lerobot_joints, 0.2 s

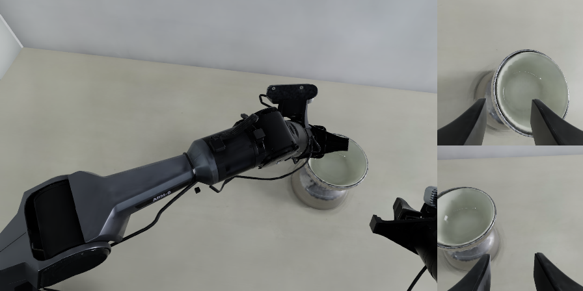R joints -2 42 -30 0 30 1, 241 -311 244, 80 -5 -59, -6 -100 0, 35. L joints -54 120 -111 14 46 -57, 357 -141 227, 51 -40 -76, -19 -91 36, 35. Camera 31 -23 728, 50 8 -86, 15 -99 0
{"right_j1.pos": -1.8, "right_j2.pos": 42.1, "right_j3.pos": -30.0, "right_j4.pos": 0.0, "right_j5.pos": 29.6, "right_j6.pos": 0.5, "right_grip.pos": 35, "left_j1.pos": -54.3, "left_j2.pos": 120.3, "left_j3.pos": -110.6, "left_j4.pos": 14.3, "left_j5.pos": 46.3, "left_j6.pos": -57.1, "left_grip.pos": 35}

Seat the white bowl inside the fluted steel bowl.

{"right_j1.pos": -1.8, "right_j2.pos": 42.1, "right_j3.pos": -30.0, "right_j4.pos": 0.0, "right_j5.pos": 29.6, "right_j6.pos": 0.5, "right_grip.pos": 37, "left_j1.pos": -54.9, "left_j2.pos": 120.6, "left_j3.pos": -110.9, "left_j4.pos": 14.0, "left_j5.pos": 48.0, "left_j6.pos": -56.6, "left_grip.pos": 36}
